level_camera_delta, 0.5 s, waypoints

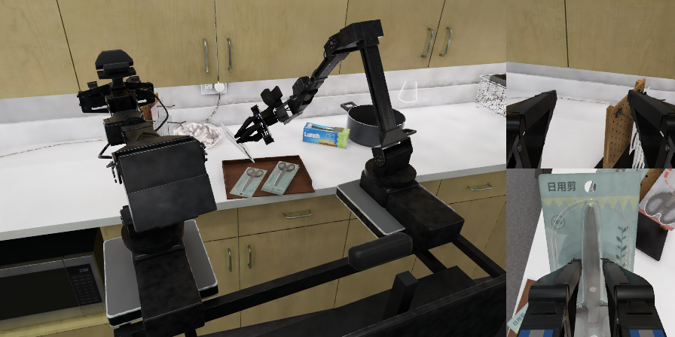R -47 548 1078, -88 46 -10, -28 -33 90, 19. L -326 281 823, -43 -5 90, 90 1 43, 65. Camera 747, 0 53 85, 100 0 0

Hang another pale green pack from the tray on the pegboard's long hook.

R402487483467537556494 L500500500
